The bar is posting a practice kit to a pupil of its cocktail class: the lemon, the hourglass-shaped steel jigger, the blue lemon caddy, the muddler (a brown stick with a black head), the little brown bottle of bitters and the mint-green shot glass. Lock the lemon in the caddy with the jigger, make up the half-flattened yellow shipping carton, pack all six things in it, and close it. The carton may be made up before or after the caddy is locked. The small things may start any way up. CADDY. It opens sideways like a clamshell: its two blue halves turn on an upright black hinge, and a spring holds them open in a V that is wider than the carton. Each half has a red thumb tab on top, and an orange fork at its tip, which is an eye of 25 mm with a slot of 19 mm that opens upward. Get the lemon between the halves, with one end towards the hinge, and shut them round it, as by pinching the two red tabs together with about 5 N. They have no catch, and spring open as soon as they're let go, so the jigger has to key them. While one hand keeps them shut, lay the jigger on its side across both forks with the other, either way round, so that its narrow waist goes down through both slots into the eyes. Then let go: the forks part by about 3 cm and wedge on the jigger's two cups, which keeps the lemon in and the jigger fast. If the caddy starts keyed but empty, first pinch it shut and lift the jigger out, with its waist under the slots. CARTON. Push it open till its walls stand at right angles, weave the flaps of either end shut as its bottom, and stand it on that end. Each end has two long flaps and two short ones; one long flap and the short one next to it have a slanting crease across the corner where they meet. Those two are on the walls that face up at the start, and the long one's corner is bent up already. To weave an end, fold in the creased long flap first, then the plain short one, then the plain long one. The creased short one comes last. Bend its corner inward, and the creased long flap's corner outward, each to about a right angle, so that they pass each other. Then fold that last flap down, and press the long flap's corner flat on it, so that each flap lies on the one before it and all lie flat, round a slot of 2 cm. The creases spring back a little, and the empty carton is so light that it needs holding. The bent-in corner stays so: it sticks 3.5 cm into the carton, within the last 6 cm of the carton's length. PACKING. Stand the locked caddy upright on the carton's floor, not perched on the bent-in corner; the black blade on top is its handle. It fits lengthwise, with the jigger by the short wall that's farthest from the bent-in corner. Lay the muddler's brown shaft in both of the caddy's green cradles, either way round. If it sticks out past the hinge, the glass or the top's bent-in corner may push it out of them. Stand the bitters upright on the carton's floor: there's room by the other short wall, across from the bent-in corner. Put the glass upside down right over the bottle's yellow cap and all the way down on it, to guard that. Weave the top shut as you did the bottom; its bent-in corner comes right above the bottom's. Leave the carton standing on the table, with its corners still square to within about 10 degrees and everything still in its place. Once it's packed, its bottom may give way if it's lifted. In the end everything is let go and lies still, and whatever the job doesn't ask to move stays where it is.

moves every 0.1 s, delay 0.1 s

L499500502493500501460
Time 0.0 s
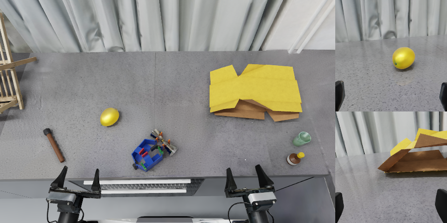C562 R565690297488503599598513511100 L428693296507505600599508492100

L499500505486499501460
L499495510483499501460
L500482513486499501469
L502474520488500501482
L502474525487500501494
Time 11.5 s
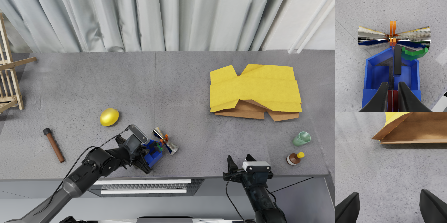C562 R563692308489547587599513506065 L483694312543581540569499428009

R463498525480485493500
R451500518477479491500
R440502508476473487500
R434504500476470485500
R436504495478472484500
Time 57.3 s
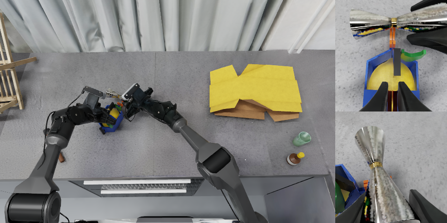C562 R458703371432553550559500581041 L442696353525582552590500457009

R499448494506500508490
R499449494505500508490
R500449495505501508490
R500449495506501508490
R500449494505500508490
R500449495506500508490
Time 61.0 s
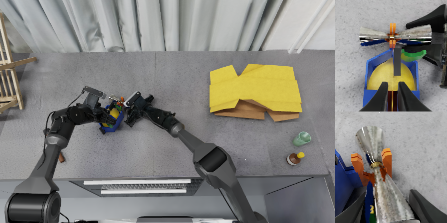C562 R458716371433553552562500579041 L442696353525582552590500457009

R497467495503499504490
R497467495503499504490
R497467495503499504490
R497467495503499504490
R497467495503499504490
R497467495503499504490
R497469495503499504490
R498470495503499504490
R498474497502499503490
R498478497502499503490
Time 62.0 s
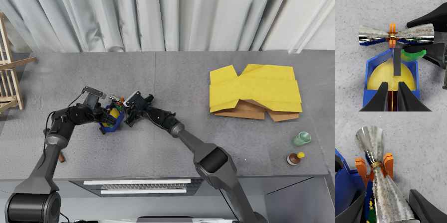C562 R458714371433552553561499579041 L442696353525582552590500457009

R498480498502499503490
R498479499502500503490
R498480499502500503490
R498480499501500503490
R498479499502500503490
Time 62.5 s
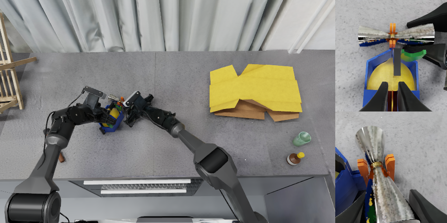C562 R458714371433552553561499579041 L442696353525582552590500457009

R498479499502500503490
R498479499502500503490
R498479499502500503490
R498479499502500503490
R498479499502499503490
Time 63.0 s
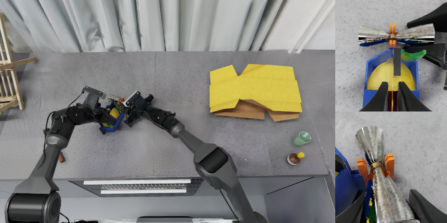C562 R458714371433552553561500579041 L442696353525582552590500457009

R498479499502499503490
R498479499502499503490
R498479499502500503490
R498478500502500503490
R498478500502500504490
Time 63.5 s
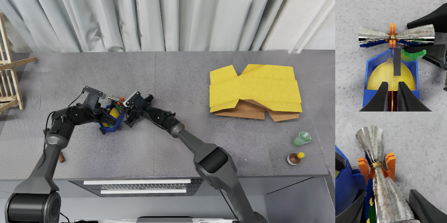C562 R458714370433553552561500579041 L442696353525582552590500457009

R498481500502500503490
R498484502502500503490
R498484502502500503490
R498483502502500503490
R498484501502500503490
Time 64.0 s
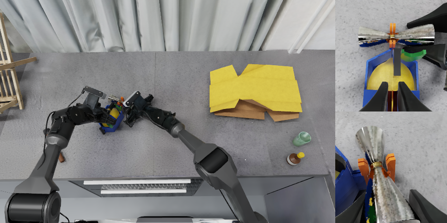C562 R458713371433552552561500579041 L442696353525582552590500457009

R499484501502501503490
R499485501502501503490
R499485501501501503490
R499486501501500503490
R499486501501500503490
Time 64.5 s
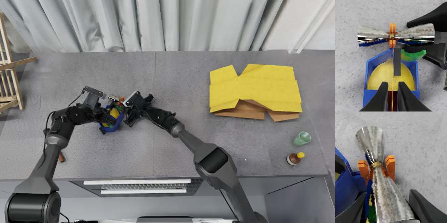C562 R458713371432552552561500579041 L442696353525582552590500457009

R499485501502500503490
R499486501
R499486501
R500487501
R500487501
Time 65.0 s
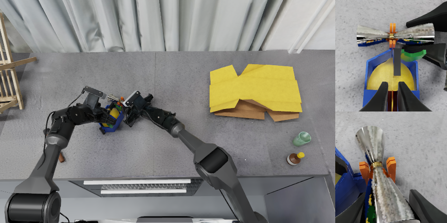C562 R457713371432551552561499579041 L442696353525582552590500457009

R500487501
R500487501
R500487501
R500487501
R500487501
R500487501
R500488501
R500489501
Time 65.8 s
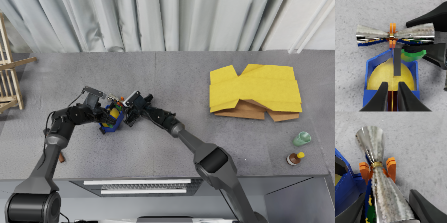C562 R457713371432551552561500579041 L442696353525582552590500457009

R500490501
R500490501
R500490501
R500490501
R500490501
R501493501501501500490
R502496502
R502498502500501499490
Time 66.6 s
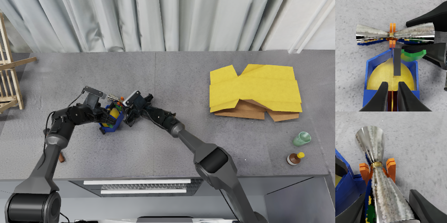C562 R457713371432551553561500579041 L442696353525582552590500457009

R502500503
R502500503
R501499502
R501498502
R501498502
R501498502
R501498502
R501498502
R501498502
R501499502
R501498502
R501498502
R501498502
R501499502
R501498502
R501498502
R501498502
R501498502
R501498502
R501499502
hold
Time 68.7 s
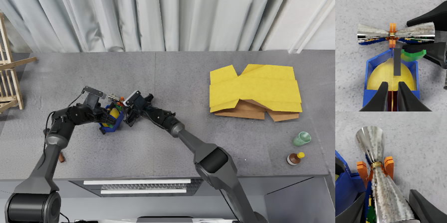C562 R458713371433552553561499579041 L442696353525582552590500457009

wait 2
R501504500499501499490
R501510499
R501509499
R501508499
R501507499
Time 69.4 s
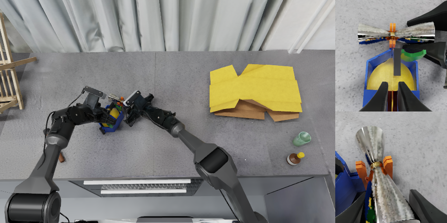C562 R458713371433552553562500579041 L442696353525582552590500457009

R501507499
R500507499499500499521
R500506500499500499521
R501506499499500499513
R501507499
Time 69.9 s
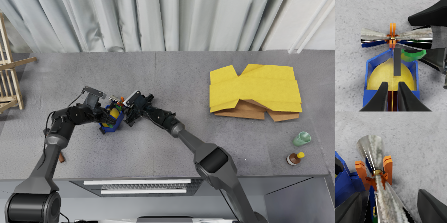C562 R458713371433551553562500579061 L442696353525582552590500457009

R501508499
R501508499
R500508499
R500508499
R500507499
R509503491498499498500
R518499483497499497500
R530493473497499497500
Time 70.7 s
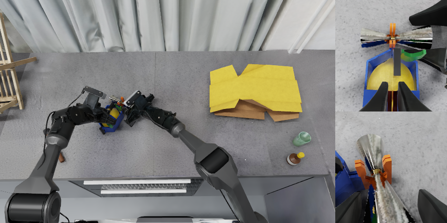C562 R460713369433553552562500579061 L442696353525582552590500457009

R537486467498499497500
R546486461499500495492
R552490457500501494492
R558498454501502491485
R561504452502502490485
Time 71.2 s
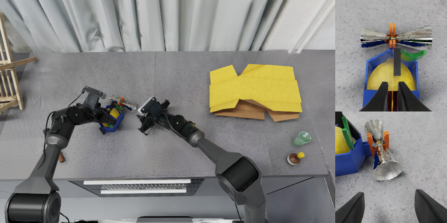C562 R478704357437555554563496577051 L442696353525582552590500457009

R566507455503501487488 L500497500
R569509459504499486495 L500495500
R577516465504498481500 L499493507500498500500
R582523468504497476500 L498492514500496500500
R576524477513504469500 L496490524501493500500
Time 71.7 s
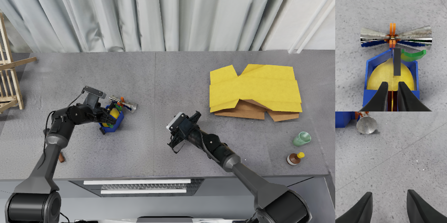C562 R509698342450557565565476572037 L442696353525583551591499458009

R568523484523511463500 L494490532503490501500
R564515488523509467500 L493488539504488501500
R565507488519504472500 L492486543505487501500
R571505487512503473500 L491485543506487501500
R577508486509505471500 L491483542507487502500
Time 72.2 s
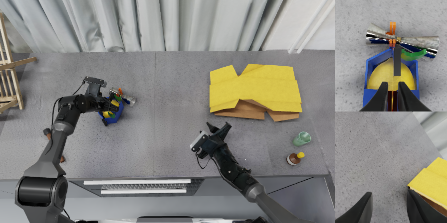C562 R539695335479546586555433550037 L441696364518584552596498471009

R582510486508510467500 L491482539507489502500
R585509486509514465500 L491480535507490502500
R585507488507517463500 L492479531507491501500
R586506488504519463500 L492479528507492501500
R581507500498517466500 L493478524508493502500
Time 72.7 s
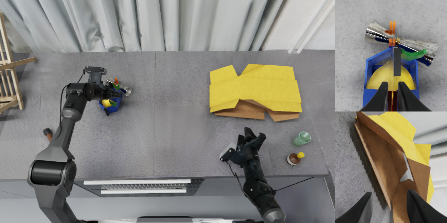C562 R574691329512532594531409527037 L439696376509584554599499485009

R576508512493516471500 L493477522508494502500
R561510526490510479500 L494481517508496502500
R549511536489506485500 L494484512508498502500
R538512537490502491500 L495483509507500502514
R531515535491500494500 L495483509507500502507
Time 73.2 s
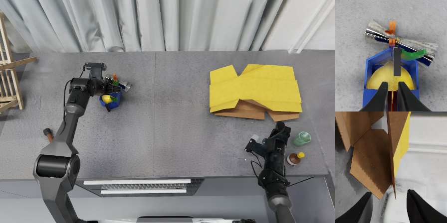C562 R602686334540525588506403525037 L438696381506584554600499491011

R525517531491499496500 L495483509508500503509
R521517528492498497500 L494481509508500503500
R514519520493498498500 L494481509508500502516
R507521513494498499500 L495481508507500502513
R502523509495499500500 L495481508507500502506
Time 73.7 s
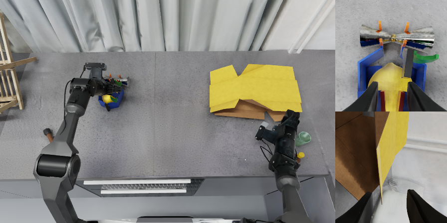C562 R611684343541527587501404529037 L438697381506584554600499491032

R501522507495499500500 L494481507507500503500
R501521507496499500500 L494480507507500503500
R501521507496499500500 L494480507507500502500
R501521507496499501500 L494480507507500502500
R501521507496499501500 L495480507507500502500
R501521507496499501500 L494480507507500502500
R501520507496499500500 L494480507507500502500
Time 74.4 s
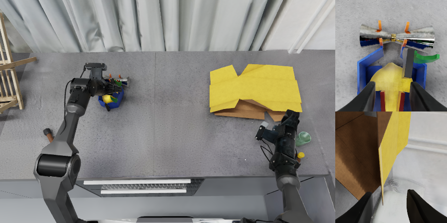C562 R611685343541528587501405530037 L438697381506584554600499491035

R501520507496499500500 L494480507507500503500
R501520507496499500500 L494480507507499502500
R501520507496499500500 L494480507507499502500
R501520507496499500500 L495480507508500502500
R501520507496499500500 L495480507507500503500
R501520507496499500500 L495480507507500503500
R501516506497499500500 L495480507507500502500
R500510505 L495480507507500502500
R499505503 L495480507507500502500
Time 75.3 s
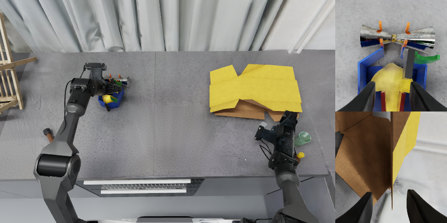C562 R612689345541531586501406534037 L438697381506584554600499491035

R499502502 L495480507507500503500
R499502502 L494480507507500503500
R499502501 L495480507507500502500
R499502501 L495480507507500502500
R499502502 L495480507507500502500
R499502501 L495480507507500503500
R499502501 L495480507507500503500
R499502501 L495480507507500502500
R499502501 L495480507507500502500
R499502501 L495480507507500502500
R499502501 L495480507507500503500
R499502501 L495480507507500503500
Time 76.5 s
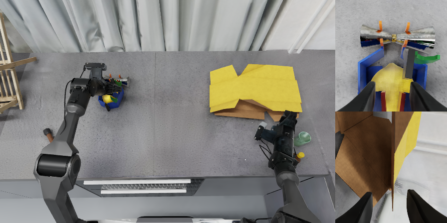C562 R612689345541531586501406533037 L438697381506584554600499491035

R499502501 L495480507507500502500
L495480507507500502500
L495480507507500502500
L495480507507500503500
L495480507507500503500
R503499505 L495480507507500502500
R507497511501501501500 L495480507507500502500
R510498517 L495480507507500502500
R511499518502501500500 L495480507507500503500
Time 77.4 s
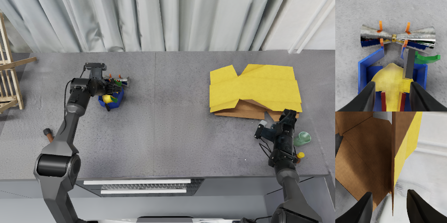C562 R612690347540531586501406534037 L438697381506584554600499491035

R511500516 L495480507507500503500
R510499513 L495480507507500502500
R509498511 L495480507507500502500
R508497509 L495480507507500502500
R508496507 L495480507507500503500
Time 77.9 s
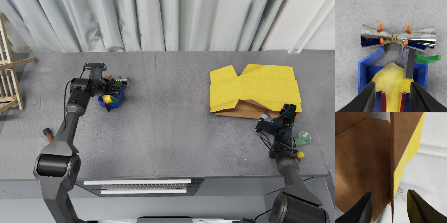C562 R615692354540531586502406533037 L438697381506584554600499491035

R507495506 L495480507507500503500
R507494506 L495480507507500502500
R507494506 L495480507507500502500
R506493504502500499469 L495480507507500502500
R505493501502500499469 L495480507507500503500
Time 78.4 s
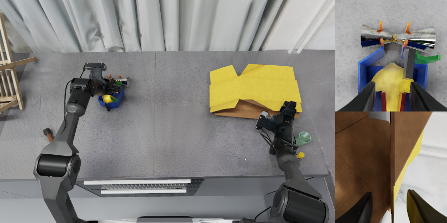C562 R616693357540531586502406534029 L438697381506584554600499491035

R504492499502501499478 L495480507507500503500
R504492499502501500495 L495480507507500502500
R504493499 L496480507507500502500
R504493499 L496480507507501502500
R504493498 L495480507507501503500
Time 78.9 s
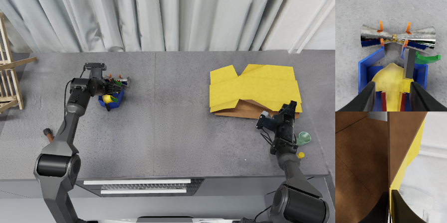C562 R617693358540531586502406533003 L438697381506584554600499491035

R504493498 L495480507507500502500
R504493498 L495480507507500502500
R504493498 L495480507507500502500
R504493498 L495480507507500502500
R504493498 L495480507507500502500
R504493498 L495480507507500502500
R504493498 L496482506507500502500
R504493498 L496484505506500502500
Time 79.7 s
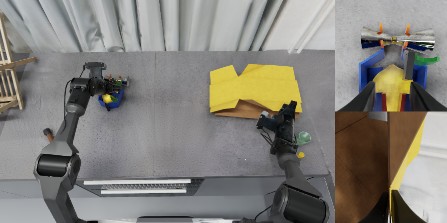C562 R617693358540531586502406533003 L438696382505583556600500491035

R503493499 L497487504505500501500
R502494499 L498490503503500501500
R501494499 L498492502
R500494499 L498492502
R500494500 L498493501
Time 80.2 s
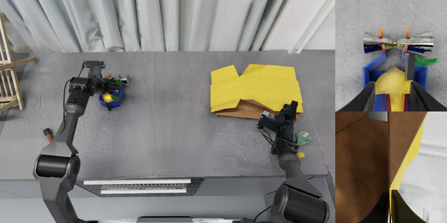C562 R617693357540531586502406533003 L438694383505582558600501491035

R500494500 L498493501
R500495499 L498493501
R500494499 L498493501
R500494499 L498493501
R500494499 L498494501
R500495499 L499496501
R500495500 L499497501
R500495499 L499498501
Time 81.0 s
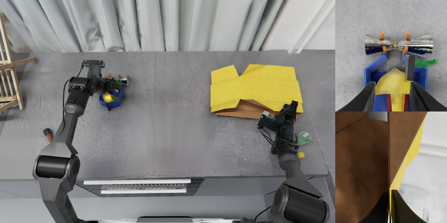C562 R618693357540531586502406533003 L437693383504581559600501491035

R500495499
R500495499
R500495499
R500495499
R500495500
R500497500
R500498500
hold
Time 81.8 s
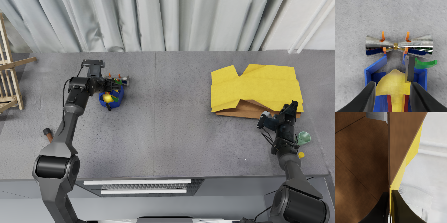C562 R617692357540531586502405533003 L437693383504581559600501491035

R496492503501498500498 L502494497498500499500
R491485506500496500498 L504487494496500499500
R481483511501492500498 L512483483499501500494
R474485514501488501498 L518485473502502502494
R466492517501485502498 L527491465507505502488
R461496519501484502498 L531495463510507502488
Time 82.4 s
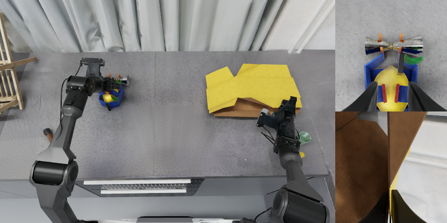C562 R611688361531530590497406533003 L441684376504578562599503489025

R459498519501484502498 L533501463513509501488
R459500519500484503498 L534504463515510500489
R457501522499482503498 L534511463516512499491
R454502524498481503498 L535517463515513498493
R449502525499481503498 L533533461509514499495
